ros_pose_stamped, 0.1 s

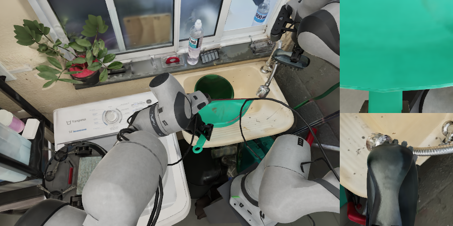R 285 -648 390, -5 -28 -96, 49 -84 22, 11. L 261 -269 172, -42 -33 -85, -67 -52 53, 29. Camera 64 15 987, 39 -24 -89, -52 -85 0
right_pose: {position: {x: 0.2852, y: -0.6482, z: 0.3903}, orientation: {x: 0.958, y: 0.248, z: -0.061, w: 0.133}}
right_gripper: {position: 0.0112}
left_pose: {position: {x: 0.2606, y: -0.2689, z: 0.1722}, orientation: {x: 0.863, y: -0.424, z: -0.120, w: 0.248}}
left_gripper: {position: 0.0295}

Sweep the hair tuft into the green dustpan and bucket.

right_pose: {position: {x: 0.3077, y: -0.6134, z: 0.3754}, orientation: {x: 0.950, y: 0.282, z: -0.057, w: 0.124}}
right_gripper: {position: 0.0005}
left_pose: {position: {x: 0.2672, y: -0.2346, z: 0.1640}, orientation: {x: 0.854, y: -0.469, z: -0.073, w: 0.211}}
left_gripper: {position: 0.0004}
